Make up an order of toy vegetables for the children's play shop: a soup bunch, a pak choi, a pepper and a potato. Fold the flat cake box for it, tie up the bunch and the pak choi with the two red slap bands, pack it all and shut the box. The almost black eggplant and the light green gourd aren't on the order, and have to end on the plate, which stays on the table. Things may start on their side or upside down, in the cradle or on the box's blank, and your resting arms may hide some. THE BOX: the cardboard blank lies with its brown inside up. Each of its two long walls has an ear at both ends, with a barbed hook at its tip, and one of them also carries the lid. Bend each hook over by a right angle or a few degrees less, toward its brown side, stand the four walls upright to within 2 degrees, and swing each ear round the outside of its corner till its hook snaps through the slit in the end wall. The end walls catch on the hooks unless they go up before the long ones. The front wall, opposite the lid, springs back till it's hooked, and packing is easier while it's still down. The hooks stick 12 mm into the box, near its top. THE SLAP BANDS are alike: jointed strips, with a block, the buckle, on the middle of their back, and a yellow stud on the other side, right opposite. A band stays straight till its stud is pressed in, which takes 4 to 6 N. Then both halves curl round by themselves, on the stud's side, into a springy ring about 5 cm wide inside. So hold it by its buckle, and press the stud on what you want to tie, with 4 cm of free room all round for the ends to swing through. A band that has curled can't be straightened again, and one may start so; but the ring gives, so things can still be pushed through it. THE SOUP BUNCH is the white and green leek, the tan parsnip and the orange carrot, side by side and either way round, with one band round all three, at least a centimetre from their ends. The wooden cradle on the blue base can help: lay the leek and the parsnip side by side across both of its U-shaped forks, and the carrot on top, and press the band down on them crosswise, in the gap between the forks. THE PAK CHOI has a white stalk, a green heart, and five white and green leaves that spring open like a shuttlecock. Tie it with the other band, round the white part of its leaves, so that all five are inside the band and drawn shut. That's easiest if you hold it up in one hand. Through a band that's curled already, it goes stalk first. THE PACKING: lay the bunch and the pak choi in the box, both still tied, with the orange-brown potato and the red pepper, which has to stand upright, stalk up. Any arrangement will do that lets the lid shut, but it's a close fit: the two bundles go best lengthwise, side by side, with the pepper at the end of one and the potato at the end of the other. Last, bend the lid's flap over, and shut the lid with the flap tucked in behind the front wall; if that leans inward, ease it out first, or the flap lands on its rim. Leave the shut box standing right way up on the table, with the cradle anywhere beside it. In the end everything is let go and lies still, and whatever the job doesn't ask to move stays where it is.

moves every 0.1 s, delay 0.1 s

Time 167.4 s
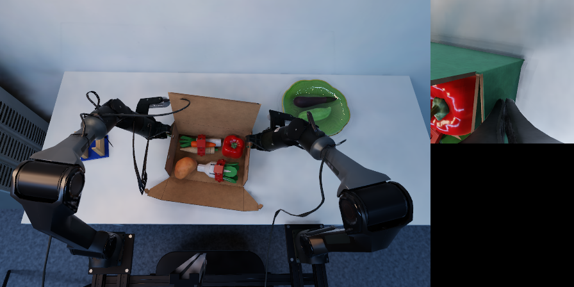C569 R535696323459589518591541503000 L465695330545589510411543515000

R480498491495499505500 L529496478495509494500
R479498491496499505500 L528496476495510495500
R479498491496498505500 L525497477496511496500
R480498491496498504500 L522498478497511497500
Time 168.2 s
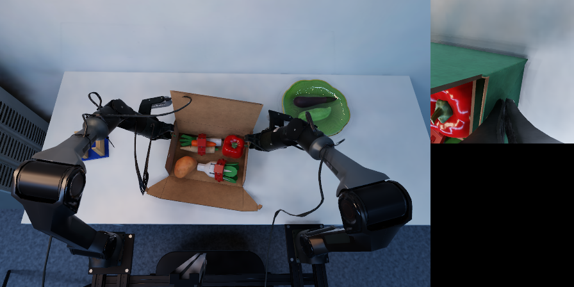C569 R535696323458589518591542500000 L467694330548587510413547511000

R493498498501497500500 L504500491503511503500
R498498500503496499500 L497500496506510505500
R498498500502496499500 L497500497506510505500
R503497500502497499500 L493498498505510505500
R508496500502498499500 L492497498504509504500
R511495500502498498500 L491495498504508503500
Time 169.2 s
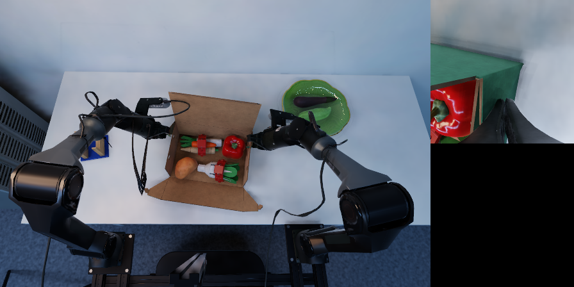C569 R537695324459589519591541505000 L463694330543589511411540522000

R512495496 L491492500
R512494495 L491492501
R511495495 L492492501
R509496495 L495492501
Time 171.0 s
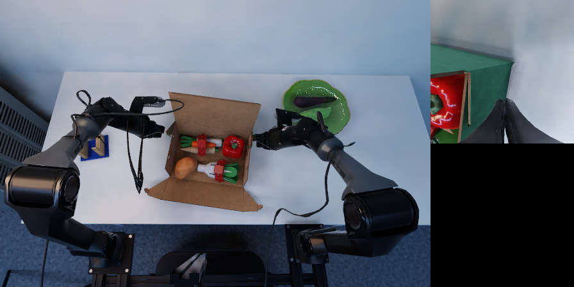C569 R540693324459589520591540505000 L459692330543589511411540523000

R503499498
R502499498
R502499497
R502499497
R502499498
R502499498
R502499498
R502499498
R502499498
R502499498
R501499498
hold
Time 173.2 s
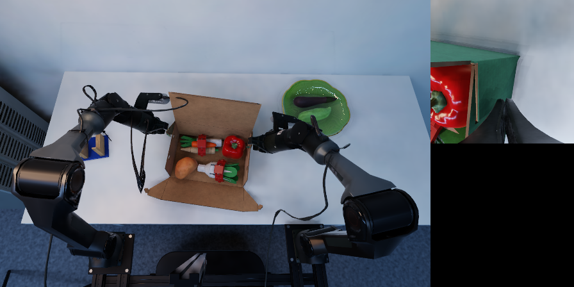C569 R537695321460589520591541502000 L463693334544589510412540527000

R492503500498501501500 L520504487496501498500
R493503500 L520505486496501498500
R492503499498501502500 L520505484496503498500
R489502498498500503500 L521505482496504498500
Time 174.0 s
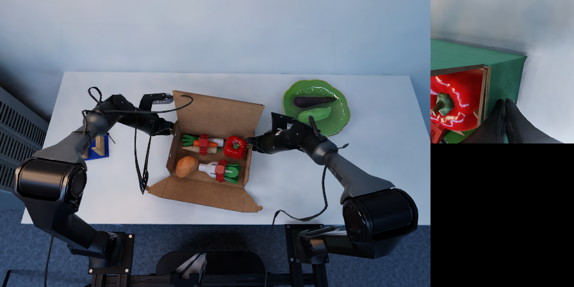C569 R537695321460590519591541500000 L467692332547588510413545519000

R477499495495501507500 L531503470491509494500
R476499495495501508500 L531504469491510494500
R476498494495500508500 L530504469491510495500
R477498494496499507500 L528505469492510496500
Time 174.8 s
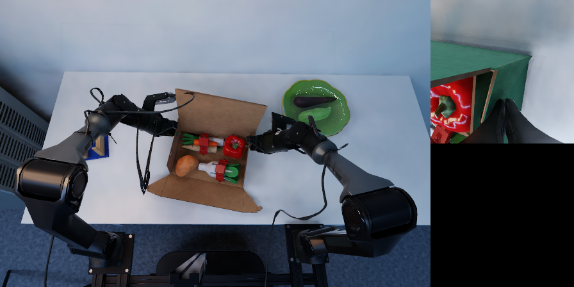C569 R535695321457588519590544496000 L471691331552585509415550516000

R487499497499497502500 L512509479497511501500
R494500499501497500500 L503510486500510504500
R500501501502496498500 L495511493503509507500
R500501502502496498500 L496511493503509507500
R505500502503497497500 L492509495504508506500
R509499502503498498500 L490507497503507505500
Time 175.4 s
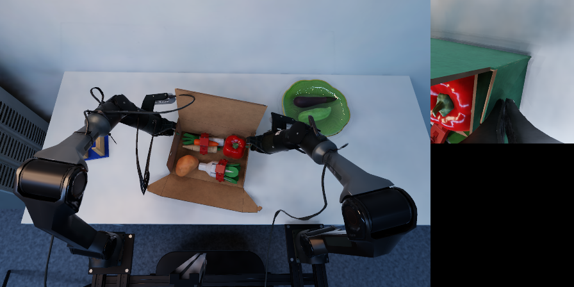C569 R536695321459589519591542499000 L468692332547588510413545521000

R510498502502499498500 L489505498503506505500
R510498503502499498500 L488503502502502504500
R509497502 L489501502
R509496501 L490500502
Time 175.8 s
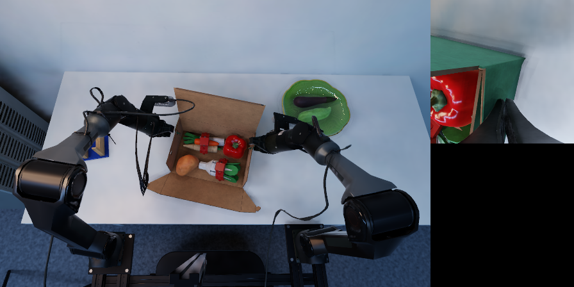C569 R539695321460589520591540501000 L466693331544589509412540526000

R509496500 L491498501
R508496500 L492497501
R508497499 L492497501
R507498499 L493497501
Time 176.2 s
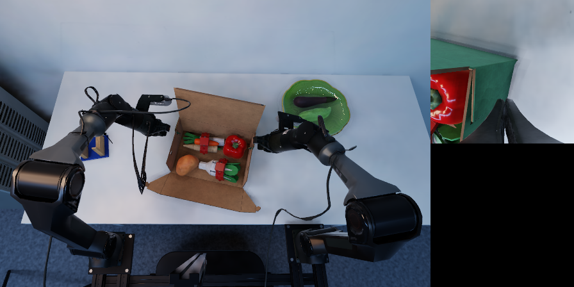C569 R542693322460589521591540501000 L463692332543590510412540526000

R504499500 L496498500
hold
hold
hold
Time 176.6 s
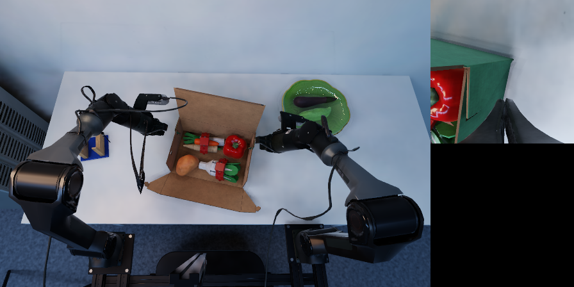C569 R543693321460589521592540502000 L462692332544590510412540526000

hold
R505502491499500500500 L493506491499501500500
R510504481497501500500 L487511483497501501500
R516508464494502501500 L477519465494500501500
R519512451492502502500 L471526451491500501500
R512515439490503504500 L470529437490500500500
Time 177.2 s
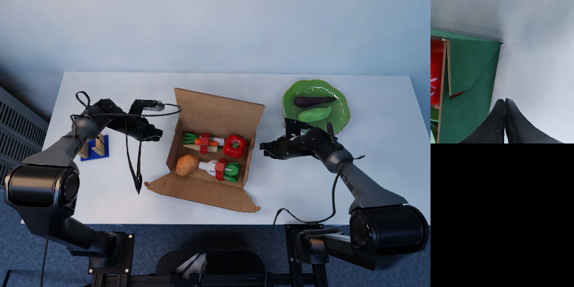C569 R548695312461590517592540498000 L455696323542591505412540526000

R503517432489504505500 L472529431490500499500
R490519430489504505500 L479525432491499497500
R481519431489504505500 L485521436491499497500
R479518438490505503500 L492515451494499497500
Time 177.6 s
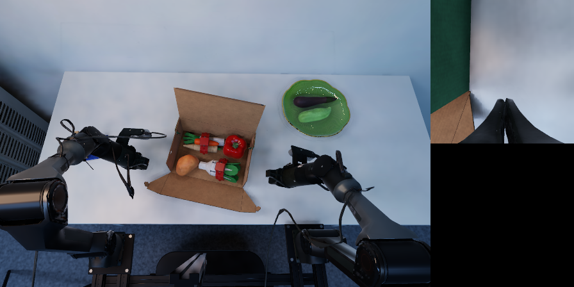C569 R548701288457590507590543491000 L447704300544590494413544522000

R481518445491506502500 L496511462495499498500
R488514461493506501500 L499506479498499499500
R493511472495505501500 L500504490
R496505487498504501500 L501502497
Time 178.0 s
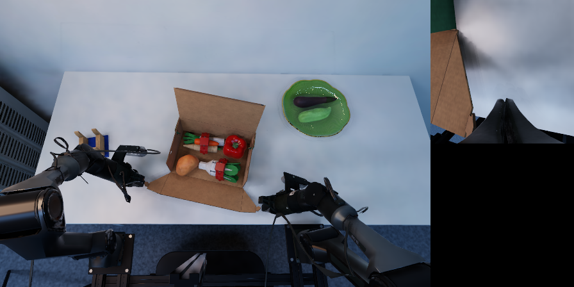C569 R543706271456590499589543484000 L445705291545589491414546521000

R497502496500503500500 L501502498
R498501501 L501502498
R499500502 L501502497
L501502497
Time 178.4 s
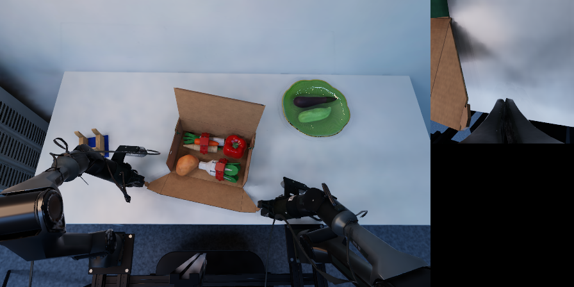C569 R543707270456590499589543483000 L445705292545589491414546521000

L502503497
L502503497
L502503497
L501503497
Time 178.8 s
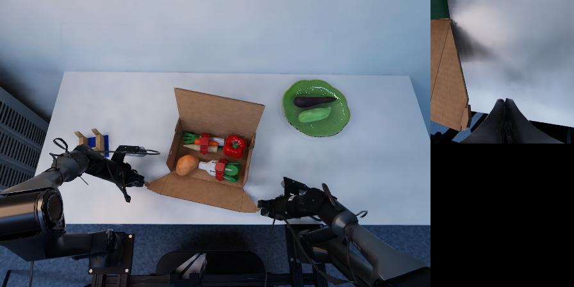C569 R543707270456590500589543482000 L445705292545589492414546521000

L502503497
L501502497
L501502498
L501502498
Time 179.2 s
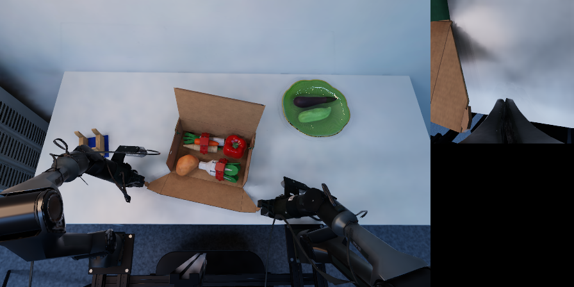C569 R543707270457590500589543482000 L445705292545589492413546521000

L501502498
L501502498
L501502497
L501502498
L501501498
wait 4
R492501502503502499500 L507501498
R485500504507503499500 L514501496
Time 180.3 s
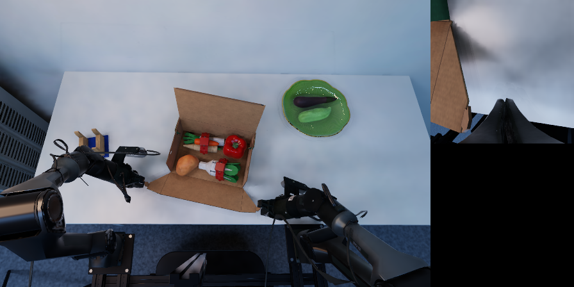C569 R542707270457590501589543483000 L446706291545589492413546520000

R481500507508506499500 L519500496
R480498509509507500500 L521499496
R483495510506504502500 L519495499
R486493511503501504500 L517493501
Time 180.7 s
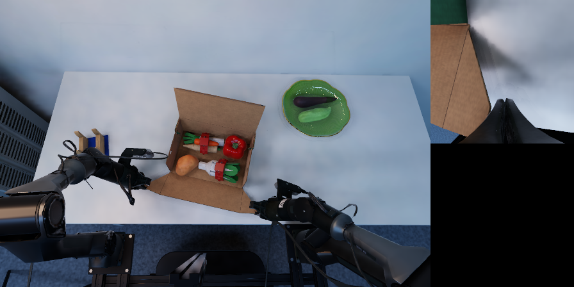C569 R536707271458590510588543481000 L452706290545589492413546520000

R489490512501499504500 L515489503
R488485516502499503500 L517486502
R486482518 L518483503498501497500
R487483517 L518483503
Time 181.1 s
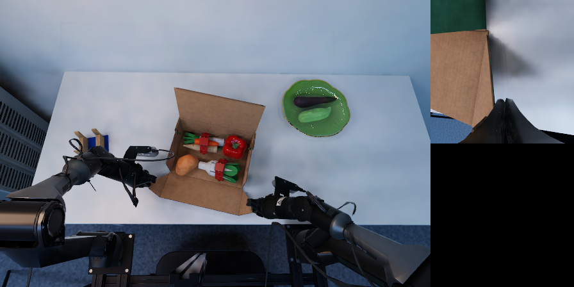C569 R533703275454588511586547482000 L455703292545589493413545518000

R488487513 L517485502
R489489511 L516487502
R492493507 L511490501
R495496505 L507493501
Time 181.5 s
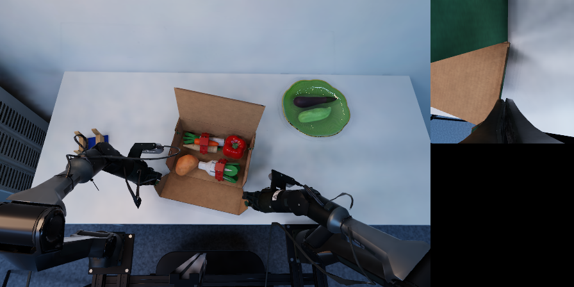C569 R530700277455589511586546480000 L460700292546589492413546517000

R504498502 L497495502
R510498500 L491495504
R518488498 L483485505
R523479495 L478477506502503500500
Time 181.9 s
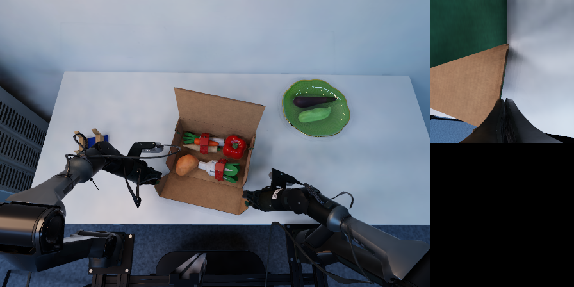C569 R532699278454588512586547480000 L458699293547588491413547516000

R520476494502492500500 L481473505498496502500
R515476496505485500500 L486474504493490502500
R507482500510476500500 L493482504486477504500
R501488504513470502500 L499488504482469504500
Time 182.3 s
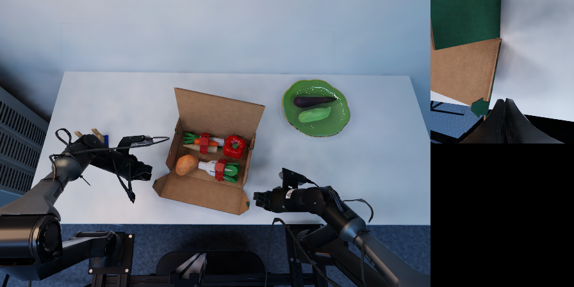C569 R538693276453588509588548492000 L453692294546588491412547505000

R497491505514466503500 L502492504479464505500
R495492505514464503500 L503494504478463505500
R495493505514464503500 L504494503478463505500
R495495504514464503500 L505496503477463505500
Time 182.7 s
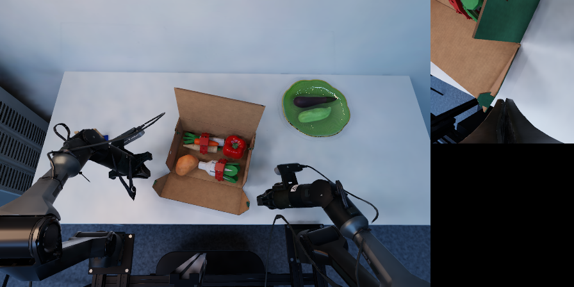C569 R537690278447585505581548532000 L454690296546588490418539458000

R496495505514464504500 L505496503477463505500
R495494505514464504500 L505496503477463505500
R495494505513464504500 L505496503477463506500
R496494504513465504500 L505497503476463506500
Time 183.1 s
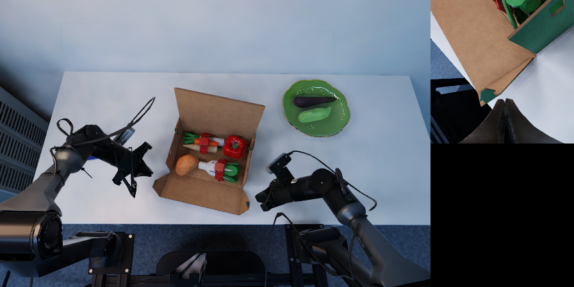C569 R536689279444583497560543568000 L456688298547587489444520420000

R496495504513466504500 L505497503477464505500
R496495504513467504500 L504497503478465505500
R497495504510472503500 L503497502482471504500
R498496503508478502500 L503497502485477503500
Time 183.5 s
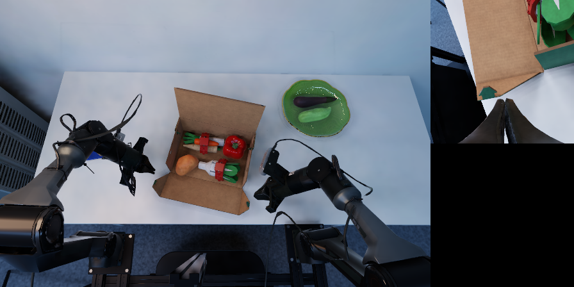C569 R534689281444582488531534589000 L457688299548587487480496402000

R499497501504486501500 L503498501491487502500
R500499499502492500500 L503498501495494501500
R500499498500495500500 L502498500
R500499498499497500500 L502498500
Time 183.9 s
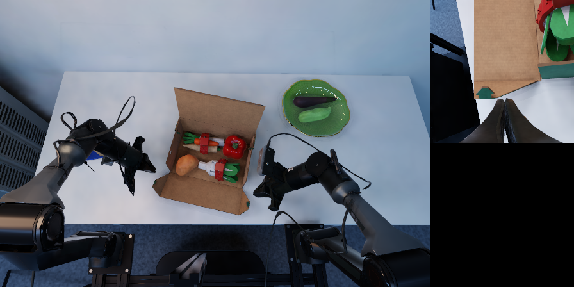C569 R534688281444582487523530593000 L457688299548587486491490401000

L502498500
L501498500
L501498501
L502498501
L501499501
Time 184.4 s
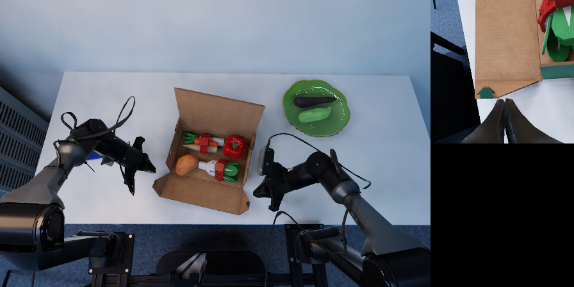C569 R534688281445582486522531593000 L457688299548587486491489401000

L501499500
hold
hold
hold
